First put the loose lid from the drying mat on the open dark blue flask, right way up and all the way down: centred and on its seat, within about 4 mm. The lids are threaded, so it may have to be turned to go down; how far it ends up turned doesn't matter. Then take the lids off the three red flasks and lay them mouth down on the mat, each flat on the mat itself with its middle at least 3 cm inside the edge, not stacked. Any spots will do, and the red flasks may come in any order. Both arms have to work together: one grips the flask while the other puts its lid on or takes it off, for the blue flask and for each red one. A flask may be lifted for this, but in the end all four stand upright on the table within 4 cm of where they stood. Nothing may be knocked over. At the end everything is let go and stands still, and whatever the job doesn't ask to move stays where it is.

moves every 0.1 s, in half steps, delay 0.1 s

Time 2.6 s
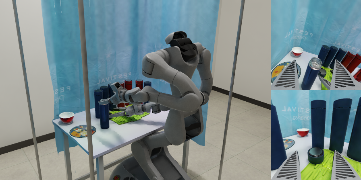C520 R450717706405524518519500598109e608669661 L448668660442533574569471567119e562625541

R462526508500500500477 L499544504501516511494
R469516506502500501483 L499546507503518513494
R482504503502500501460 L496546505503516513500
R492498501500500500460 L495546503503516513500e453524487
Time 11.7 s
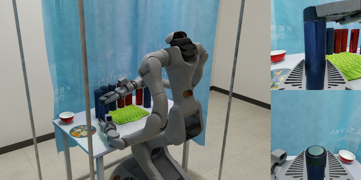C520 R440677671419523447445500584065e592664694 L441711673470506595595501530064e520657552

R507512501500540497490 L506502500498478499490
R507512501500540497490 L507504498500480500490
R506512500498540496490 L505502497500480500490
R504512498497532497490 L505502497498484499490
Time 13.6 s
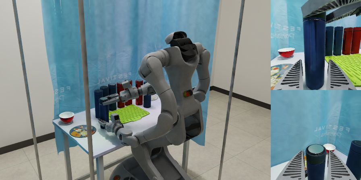C520 R441678671404524486485500599080e605669669 L442712673451507587587500549085e535656555

R515446510 L509498474500496500500
R521434515499502502500 L515496466500494500500
R515454507 L511496475
R522476521498506499500 L512498473502496501500
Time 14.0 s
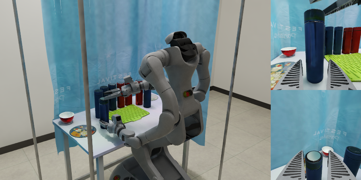C520 R443668674404524487486500599080e606669670 L445712669449508586586500551086e536654552

R534484544500512497500 L517496464502494501500e510484479
R541490550498512499500 L528496466e511478475
R543498552498512499500 L536494476500502500500
R542502553498514499500 L538490495500506500500
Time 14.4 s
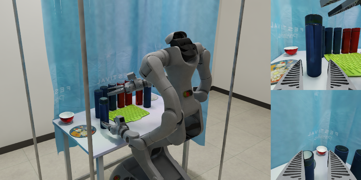C520 R450665683403525495494500600080e610669669 L450712663447507585585500553086e539651549

R540502552498514499500 L538488514500510500500
R541504550498512499500 L538488524500512500500
R540502552498512499500 L536490525499512502500
R540500552498514499500 L537490528499512502500
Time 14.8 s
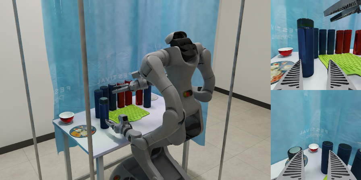C520 R458666696403526505505500600080e616668667 L457709666453507588588500547086e540649547

R540498552498514499500 L537490528500512500500
R540502552498514499500 L535490530500512500500
R540502552498512499500 L532490530500512500500
R540500552498512499500 L531490531500512500500
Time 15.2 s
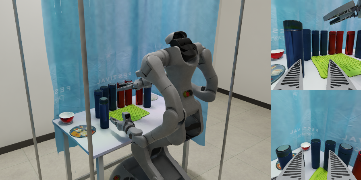C520 R466666709405527515516499599080e621666664 L465707672460506592592500540086e539648547

R539498551498512499500 L530490533499510502500
R539500551498514499500 L527490536499510502500
R539500553498514499500 L523490538500508500500
R539500553496514499500 L521488541502508501500
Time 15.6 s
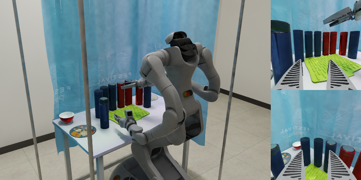C520 R474666721407528525525499597080e624665662 L471705679467507594594500533086e539649547

R537500552496514499500 L517486543503508503500
R537500552498514499500 L514486546502506501500
R539500553498514499500 L513488547502504501500
R537500552497512500500 L505486546504502501500
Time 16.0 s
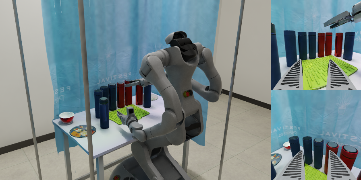C520 R483667733411529534536499593080e624665660 L476704688472506596596500528086e538651549

R536500554497512500500 L503488547504502501500
R536502554498514499500 L503490547
R537504552498514499500 L503490547502502501500
R537502555497514500500 L503488547e483518520
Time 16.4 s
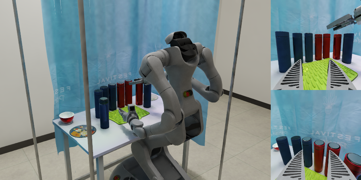C520 R491667746415530543545499589080e624665659 L478702697474504597597500526086e537654554

R537502555496514499500 L501488548503502503500
R537504555497514497500 L503490547
R535498558498514499500 L503490547502504501500
R519496534499508502500 L500492528
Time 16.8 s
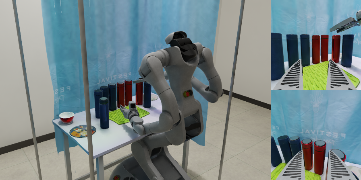C520 R499668758420532551554500584080e622666659 L480700706476502597597500524086e535657558

R515496528499506502500 L501494527
R520498535497508500500 L504494529502502501500
R520498535498508499500 L501492530
R510496519 L497496519
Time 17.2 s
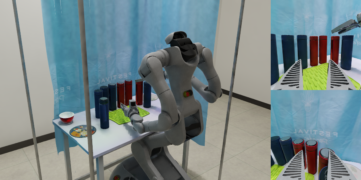C520 R504668765424533556559500581080e620666660 L481699712478501597597500522086e534659561

R508496515499504502496 L497496516e483508504
R510498519 L497498516e481508505
R509498518499504502500 L497496513502500501500
R505496512 L495496512
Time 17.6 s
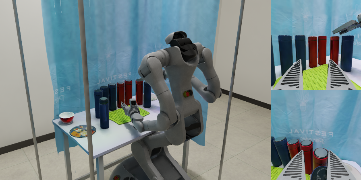C520 R507668769426534558562500579076e619667660 L482698715478501598598501522086e532660562

R504496511500502500500 L497496510
R502496510 L495494509
R502496510499502502500 L495494509
R504496508 L497496510502500501500
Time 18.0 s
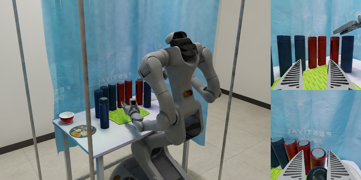C520 R508668771427534559563500578076e619667661 L482698716478501598598500522086e531661563

R504496508500502500500 L498496509
R500496506 L496496507
R499496502 L496494505
R497496500 L496496502
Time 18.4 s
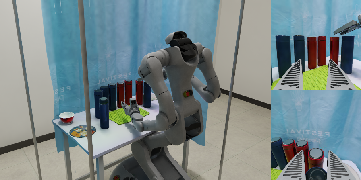C520 R509668773428534560564500577076e618667662 L482698718478500598598500522086e531661564

L496496502
L496496502
L496496502
L496496502
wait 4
R496508502
R493518505498500499500
R488528514
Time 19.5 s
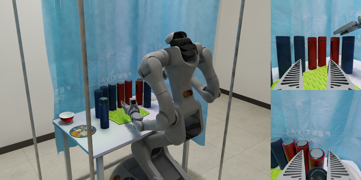C520 R508669773427535559563500577076e618667662 L482698718478500598598501522086e531661564

R487532518497502497500
R493522515
R494516513
R494518513
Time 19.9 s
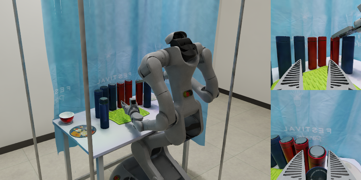C520 R505675775428537559564501577076e616668664 L482697718478500598598501522086e531661564

R498510509501500498460
R500500506501500498460
R500498503501500498460
R502498501500500500460
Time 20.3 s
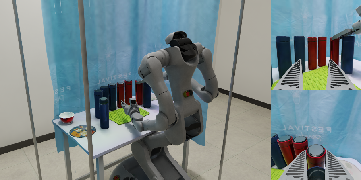C520 R505676776428537559564501577061e615668664 L482697718478500598598501522086e531661564

R502486501500500500460
R502476501
R499468502
R500468503
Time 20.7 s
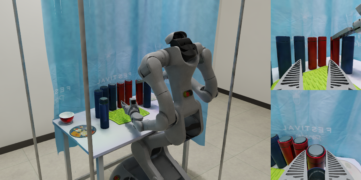C520 R505675775429538559564500577061e615668665 L482697718478500598598501522086e531661564

R500480503
R497488503
R499492502
R499494502
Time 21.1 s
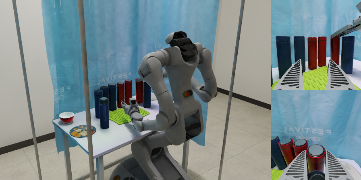C520 R505672776429538559564500577061e614668667 L482697718478500598598501522086e531661564

R499494502
R499494502
R499496502
R500496500
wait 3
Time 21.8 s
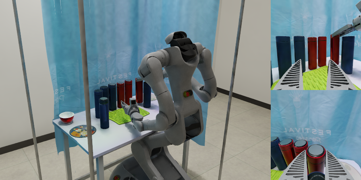C520 R505671776428537559564501577061e613668667 L482697718478500598598501522086e530662564

hold
L500496503e487502497
L501484508504502501500e455504488
L504482511e420504480
L502492507e397500476
L501510496e390494478
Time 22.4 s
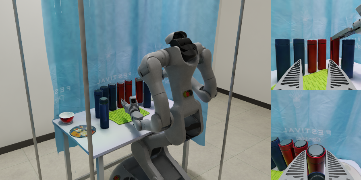C520 R505671776428537559564501577061e613668667 L482694720478497597598500522086e521662562

L497524487494502500500e404488484
L496524486494502500500e435488490
L498514493e470494496
L500506497
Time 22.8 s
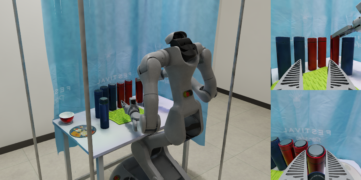C520 R505671776428537559564501577061e613668667 L482697718478499598598500522086e505660559

L501504498
L501504498
L501504498
L503504500
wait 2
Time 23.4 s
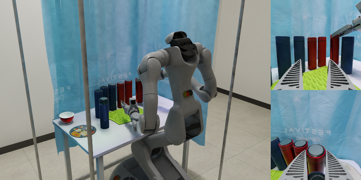C520 R505671776428537559564501577061e613668666 L482697718479500598598500521086e504660559

hold
R499500502e486502491
Re464504475
Re456504471
R495498496e473502483
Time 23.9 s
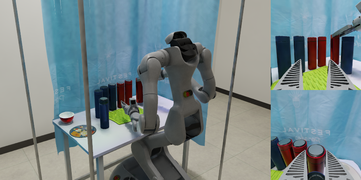C520 R505671776429537559564500577061e610669664 L482697718479500598598500521086e504660559

hold
hold
hold
hold
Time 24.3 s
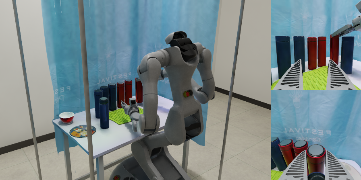C520 R505671776428537559564501577061e608669663 L482697718479500598598500521086e504660559

hold
hold
hold
hold
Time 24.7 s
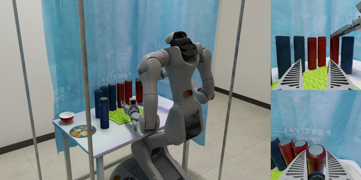C520 R505671776428537559564501577061e607669662 L482697718479500598598500521086e504660559

hold
R500500484
R497498469500498500490
R494500451500496500490
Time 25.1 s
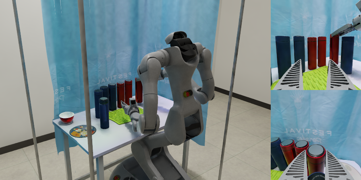C520 R504670774428537559563501578061e608669661 L482697718479500598598500521086e504660559

R492500438500494497490
R482500435498492499490
R476502438500492500490
R468506442501492498490
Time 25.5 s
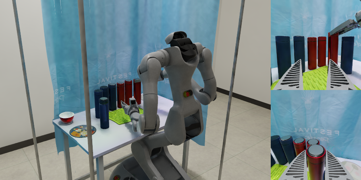C520 R500669761425537554559501581061e610668656 L482697718479500598598500521086e504660559

R463506445501492498490
R460504448501492498490 L500500506500490500500
R460504451500492500490 L500500513500482500500
R457504451500492500490 L505502522498472499500
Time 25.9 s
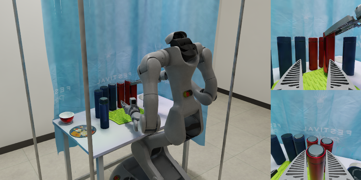C520 R491670749421537549553501585061e612667653 L481697719474499597597500526086e507661561

R456504453501492498490 L505506528498462499500
R458504454501492498490 L499506538498464499500
R459506455501492498490 L487502549500470497500
R467506465 L481498547500482500491
